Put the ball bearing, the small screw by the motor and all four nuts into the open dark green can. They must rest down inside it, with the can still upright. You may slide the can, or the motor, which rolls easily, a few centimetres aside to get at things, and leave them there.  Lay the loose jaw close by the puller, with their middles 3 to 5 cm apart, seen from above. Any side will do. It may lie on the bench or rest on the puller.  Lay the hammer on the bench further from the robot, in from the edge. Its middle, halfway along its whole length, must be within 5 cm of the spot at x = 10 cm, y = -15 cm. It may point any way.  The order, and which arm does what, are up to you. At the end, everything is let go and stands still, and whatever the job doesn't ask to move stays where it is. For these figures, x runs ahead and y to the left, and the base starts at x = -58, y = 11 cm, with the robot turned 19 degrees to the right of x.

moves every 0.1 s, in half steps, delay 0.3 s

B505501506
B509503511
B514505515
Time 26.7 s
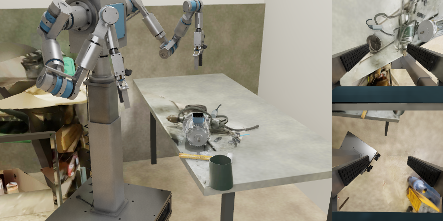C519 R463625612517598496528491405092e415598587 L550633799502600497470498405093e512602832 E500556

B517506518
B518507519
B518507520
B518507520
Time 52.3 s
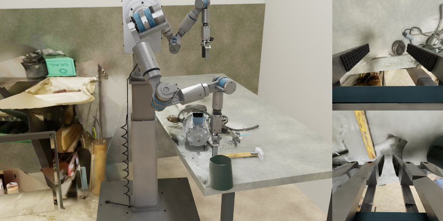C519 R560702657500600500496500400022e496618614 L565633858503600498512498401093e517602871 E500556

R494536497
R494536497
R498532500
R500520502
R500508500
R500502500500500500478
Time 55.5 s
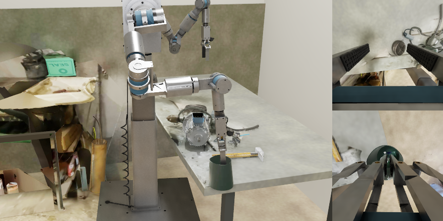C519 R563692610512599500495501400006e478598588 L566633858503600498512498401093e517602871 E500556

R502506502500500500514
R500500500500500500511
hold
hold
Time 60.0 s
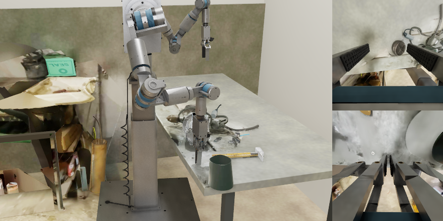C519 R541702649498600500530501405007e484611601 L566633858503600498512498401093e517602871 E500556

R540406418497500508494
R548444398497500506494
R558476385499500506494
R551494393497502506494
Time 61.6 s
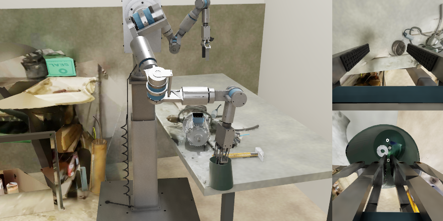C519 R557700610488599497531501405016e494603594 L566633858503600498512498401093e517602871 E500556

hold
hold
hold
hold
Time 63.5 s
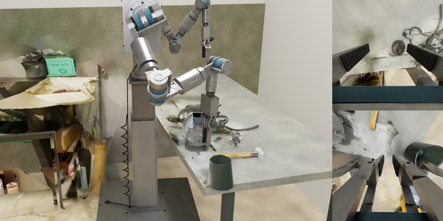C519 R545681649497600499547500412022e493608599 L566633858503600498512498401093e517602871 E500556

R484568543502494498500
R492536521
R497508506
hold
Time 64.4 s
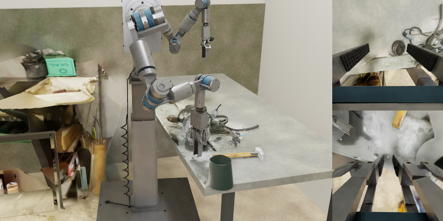C519 R541703662500600500554500416022e488615606 L566633858503600498512498401093e517602871 E500556

R500518500
R500508500
R500504500500500500478
R500500500500500500478
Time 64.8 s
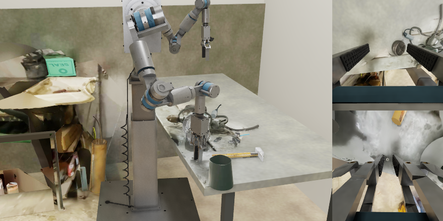C519 R541709662499600500554501416022e487616607 L566633858503600498512498401093e517602871 E500556

R500500500500500500488
R500500500500500500495
R500500500500500500495
R500500500500500500495
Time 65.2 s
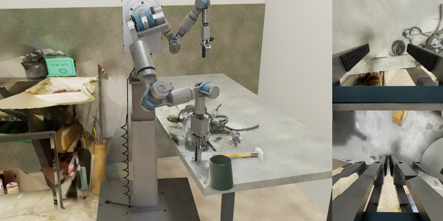C519 R541710662500600500554501416006e487616607 L566633858503600498512498401093e517602871 E500556

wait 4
R506466484
R511432469498500502495
R518406458498500504495
R523390452498500504495
R526394436496500504495
R531400427496500504495
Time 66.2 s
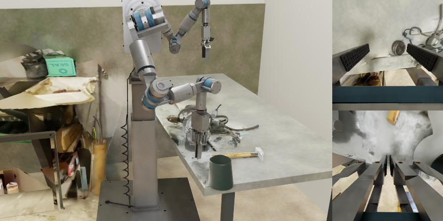C519 R542697657497600499554501416006e490612603 L566633858503600498512498401093e517602871 E500556

R539430407497500506495
R547462392497500506495
R548484380
R548496380498502504495
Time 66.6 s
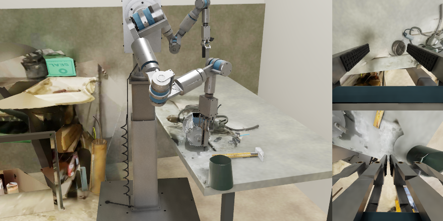C519 R549677641493600497555501417006e496605596 L566633858503600498512498401093e517602871 E500556

R540504400
R534506421496502504495
R516534457
R501560488
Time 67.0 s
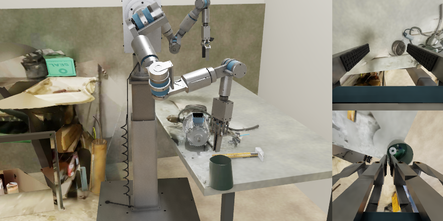C519 R558676616491599495555501416006e498598590 L566633858503600498512498401093e517602871 E500556

R490582495
R490592495
R490576497
R492554499
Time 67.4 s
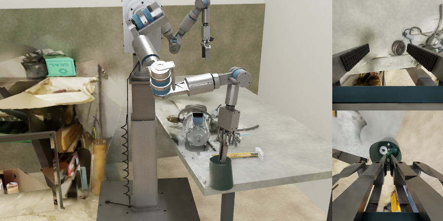C519 R561687610490599494554500416006e498599590 L566633858503600498512498401093e517602871 E500556

R496526500500500500514
R500506500500500500514
R502500500500500500511
hold
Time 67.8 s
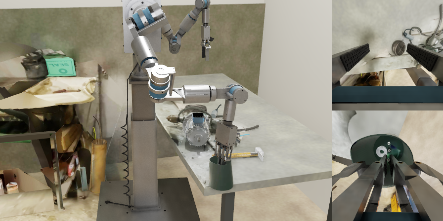C519 R559699610490599494554500416008e495602592 L566633858503600498512498401093e517602871 E500556

hold
hold
hold
hold
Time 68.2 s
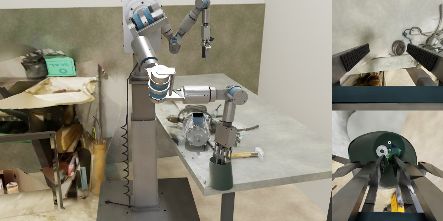C519 R559699610490599494554500416017e495602592 L566633858503600498512498401093e517602871 E500556

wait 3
R502460502
R506420503
R507400511500494500500
R504392519500490500500
R512426565500490500500
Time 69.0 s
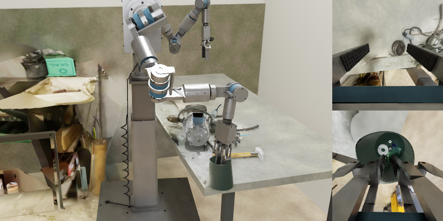C519 R559691610489599494555501416017e497601592 L566633858503600498512498401093e517602871 E500556

R517464610500490500500
R517486632500490500521
R519496633500490500521
R519500636500488500513
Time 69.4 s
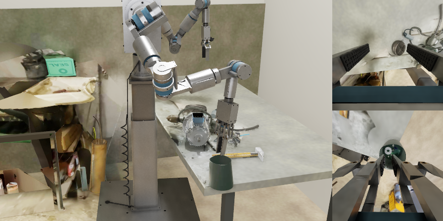C519 R561675624489599493560501420017e504601595 L566633858503600498512498401093e518602871 E500556

R519498635500490500500
R519498636502488500500
R519498635500490500500
R517500636500490500500
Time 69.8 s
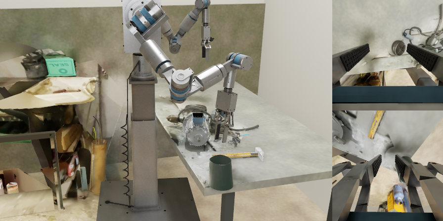C519 R565675653490599492566501425037e519608613 L566633858503600498512498401093e518602871 E500556

R517502636500488500500
R517520632500490500500
R517536628500490500500
R514554620500490500500
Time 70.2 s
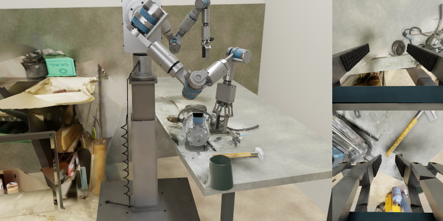C519 R568675681490599491571501430037e530611634 L566633858503600498512498401093e518602871 E500556

R513568614500490500500
R511576610500490500500
R511578608500490500500
R509562587500492500500
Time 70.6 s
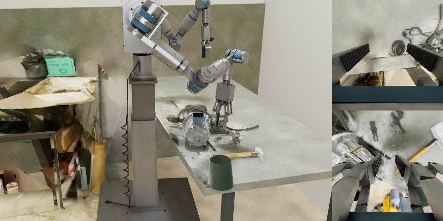C519 R571687707490599490576501435037e535611656 L566633858503600498512498401093e517602871 E500556

R507546567500494500500
R505524535
R501504510
hold
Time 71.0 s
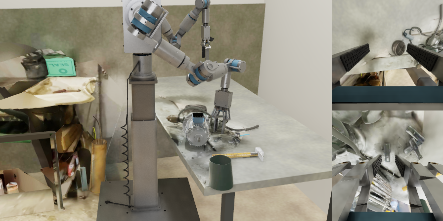C519 R574701726490599489580501440037e535609672 L566633858503600498512498401093e517602871 E500556

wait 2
R502516496500498500500
R505534494500496500500
R502534496
R498530498
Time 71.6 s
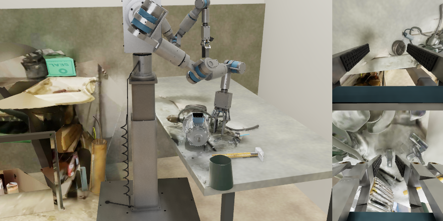C519 R574703727491599489581501441037e535608676 L565633858503600498512498401093e517602871 E500556

R498520498
R498508498
R500502500500500500463
R500500500500500500463
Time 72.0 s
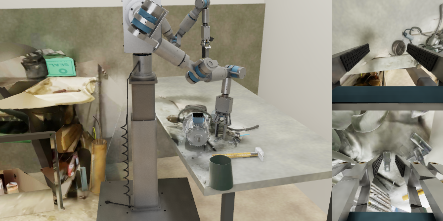C519 R575709726492599489581500441037e535608677 L565633858503600498512498401093e517602871 E500556

R500500500500500500476
R500502500500500500476
R500500500500500500476
hold
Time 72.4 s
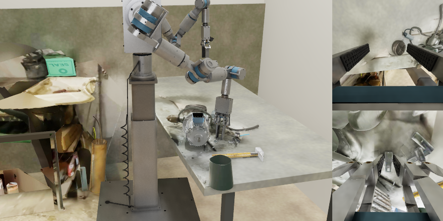C519 R575709726491599489581500442025e535608677 L565633858503600498512498401093e517602871 E500556

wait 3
R516490500500488500490
R532480497500478500490
R549488497500476500490
R561498498500472500490
R538506500500482498490
R512512501500492498490
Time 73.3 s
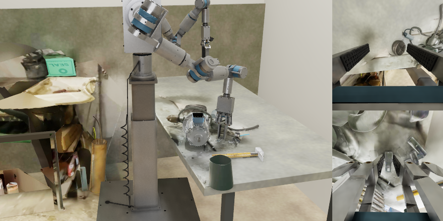C519 R581708725492599488589501454025e537605679 L565633858503600498512498401093e517602871 E500556

R502510500
R500506500
R500502502502500500514
R500500502500500500506
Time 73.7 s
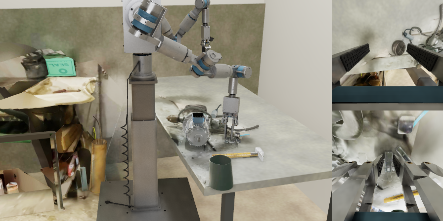C519 R587709725495599487593500463025e539602682 L565633858503600498512498401093e517602871 E500556

Re495500508
hold
hold
hold
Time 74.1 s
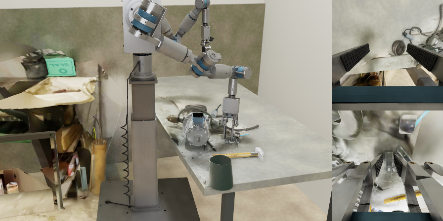C519 R587709726495599487593500463030e539602682 L565633858503600498512498401093e517602871 E500556

hold
hold
hold
hold
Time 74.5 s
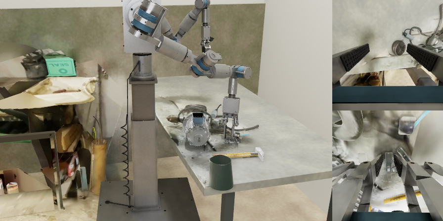C519 R587709726495599487593500463030e539602683 L565633858503600498512498401093e517602871 E500556

R493482493493520509500
R489464487484538516500
R471458467478552522493
R451462445473562525493
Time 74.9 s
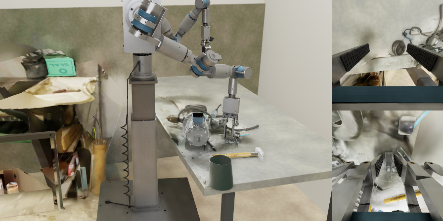C519 R584708723488598483588503453030e541597689 L566633858503600498512498401093e518603871 E500556

R439482425473562527495
R432498417473560531500
R447504430477548526500 L500494500
R463502450484536520500 L500488500
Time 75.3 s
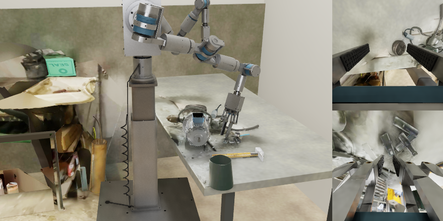C519 R576700713465591477562504422024e545591696 L565633858503600498512498401093e521605870 E500556

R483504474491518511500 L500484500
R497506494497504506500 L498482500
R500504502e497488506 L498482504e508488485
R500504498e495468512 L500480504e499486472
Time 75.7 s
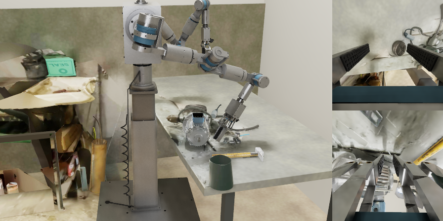C519 R567700701447582479537500407024e549600688 L566635857503600497513497401093e525610870 E500556

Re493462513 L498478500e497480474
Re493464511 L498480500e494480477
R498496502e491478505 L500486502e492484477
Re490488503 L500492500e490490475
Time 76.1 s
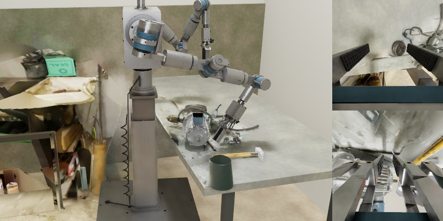C519 R567701702446582479536500407024e550603687 L566635858503600498512498401093e528611871 E500556

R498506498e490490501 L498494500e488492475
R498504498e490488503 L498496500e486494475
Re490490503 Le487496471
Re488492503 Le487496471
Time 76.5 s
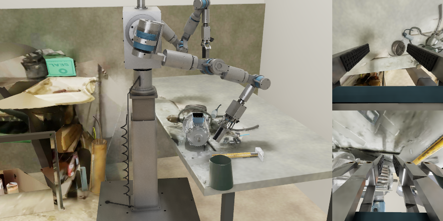C519 R567700702446582479537501407024e551601688 L566633857503600498512497401093e528609872 E500556

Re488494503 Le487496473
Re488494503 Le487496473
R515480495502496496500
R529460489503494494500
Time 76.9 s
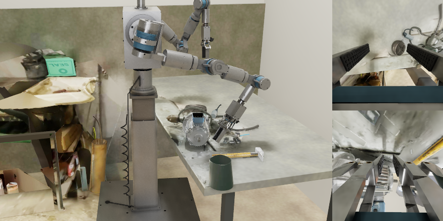C519 R566701702446582479537501407024e551601687 L566633857503600498512497401093e528609872 E500556

R518476464516478478500
R514494445530460457500
R497514415540450444500e346696352
R487526392545440436500e320674317
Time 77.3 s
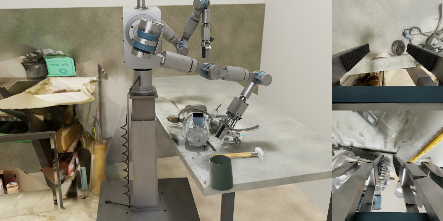C519 R573695701453586480543503410024e545612681 L565633857503600498512497401093e528609872 E500556

R481526410538446442500e332628334
R476526437527456453500e353582366
R483516470510480479500e424532436
R493506491
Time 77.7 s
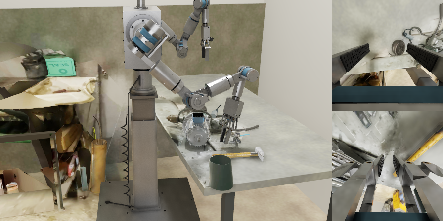C519 R573701685494600497573503432024e523637659 L565633857503600498512497401093e528609872 E500556

hold
hold
hold
hold
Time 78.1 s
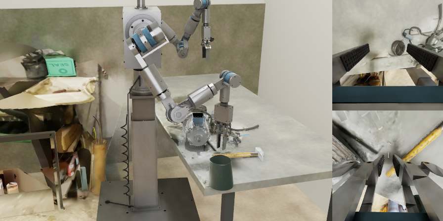C519 R571702683499600500576501435024e511644649 L566633857503600498512497401093e529609872 E500556

R502516502
R504532504
R502534502
R500532500
R500518500
R500506502
R500502500500500500476
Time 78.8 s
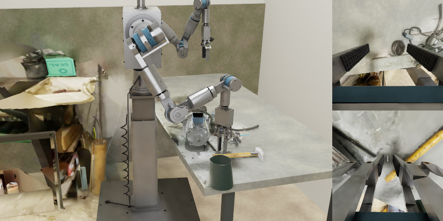C519 R572709684500600500576500435024e510644649 L566633857503600498512497401093e529609872 E500556

R500500500500500500476
R500500500500500500489
hold
hold
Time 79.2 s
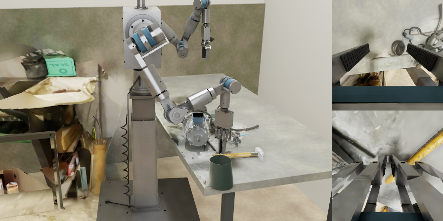C519 R572710684500600500576500435002e509645648 L566633857503600498512497401093e528609872 E500556

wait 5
R498466480
R496432457498500502498
R492408441
R493390433496500504498
R492394421496500504498
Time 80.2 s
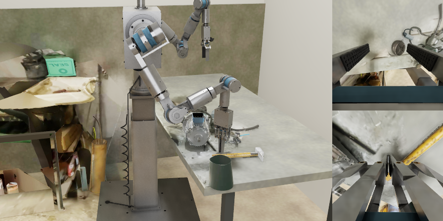C519 R571704679498600500576501435002e511643646 L566633857503600498512497401093e528609872 E500556

R491400413496500502498
R489430392496502504498
R486458376496502504498e502468404
R485480368496502504498e479470393
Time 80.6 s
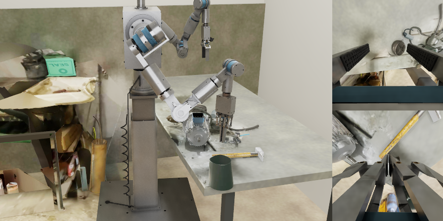C519 R569681663496600497577501436002e518638636 L566633857503600498512497401093e528609872 E500556

R484494364496500504498
R482500363
R482502365496502502498
R487512396496502504498
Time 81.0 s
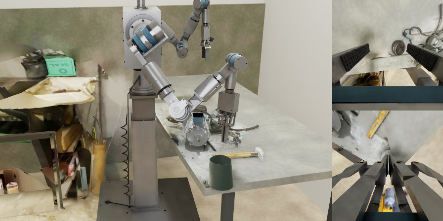C519 R567675635494600494577501436002e517632618 L565633858503600498512497401093e528609872 E500556

R490520425496502504498e467476450
R494512463e481484470
R497502490
hold
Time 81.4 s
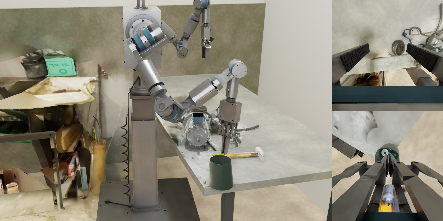C519 R564677613492599492576500435002e508628605 L566633857503600498512497401093e528609872 E500556

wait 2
R498530498
R495560493
R489576491
R489582489
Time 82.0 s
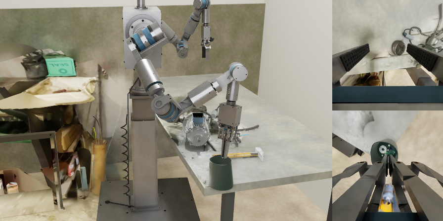C519 R564680611493599491576500435002e504627602 L566633857503600498512497401093e528609872 E500556

R491564493
R494546495
R496524498500498500518
R498506500500500500518
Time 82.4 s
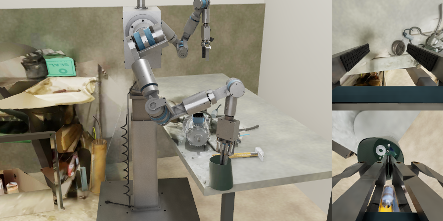C519 R562696609492599491576500435002e498630603 L566633857503600498512497401093e528609872 E500556

R500500500500500500514
hold
hold
hold
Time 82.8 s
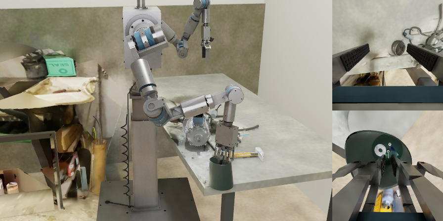C519 R561699609492599491576501435017e496630603 L566633857503600498512497401093e528609872 E500556

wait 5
R502468502
R506438505
R509410507
R509392511
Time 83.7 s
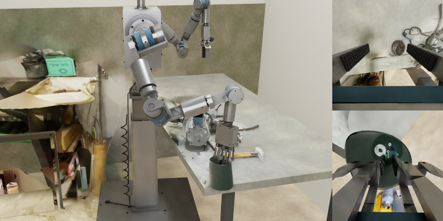C519 R560698609491599491577501436018e498630603 L566633857503600498512497401093e528609872 E500556

R496392500507500495540
R481396488513500489540
R476420483511502489540
R478444484509500491540e468468460
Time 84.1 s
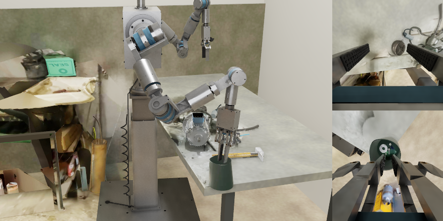C519 R563676611494600494577501436031e503626600 L565633858503600498512497401093e528609872 E500556

R487474491506500497532e477476471
R496494496502500500518
R500498500500500500506
hold
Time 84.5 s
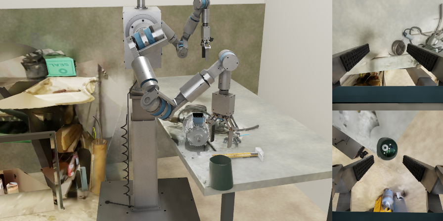C519 R558663607500600501576500435087e500621594 L566633857503600498512497401093e528609872 E500556

hold
hold
hold
hold
